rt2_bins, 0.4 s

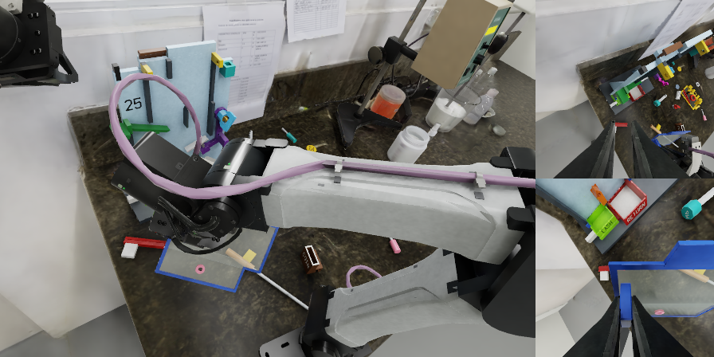R 232 -61 163, 50 3 -87, -45 -85 -28, 10. L 384 57 341, 46 -43 -78, -32 -90 30, 17. Camera -34 6 597, 54 -41 -74, -41 -89 20

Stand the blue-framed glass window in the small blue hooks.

0 141 135 141 104 82 156 255 128 128 128 128 128 128 209
